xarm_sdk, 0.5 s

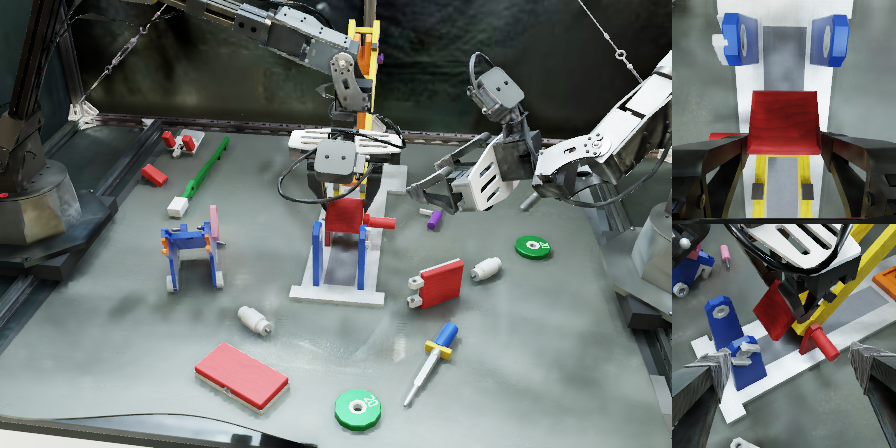R -28 -113 177, 44 81 -39, 88 -48 1, 66. L 37 -1 88, 0 0 -100, -2 100 0, 51. Camera -745 -87 587, 82 11 -56, 13 -99 0
right.set_servo_cartesian([-27.6, -112.8, 176.8, 178.4, -66.9, 63.0])
right.set_gripper_position(840)
left.set_servo_cartesian([37.4, -0.6, 87.6, 179.8, 0.0, -179.1])
left.set_gripper_position(648)

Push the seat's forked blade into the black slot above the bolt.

right.set_servo_cartesian([-25.3, -114.6, 174.9, 176.6, -67.1, 64.7])
right.set_gripper_position(850)
left.set_servo_cartesian([42.0, -0.8, 83.8, 179.9, 0.0, -178.9])
left.set_gripper_position(135)
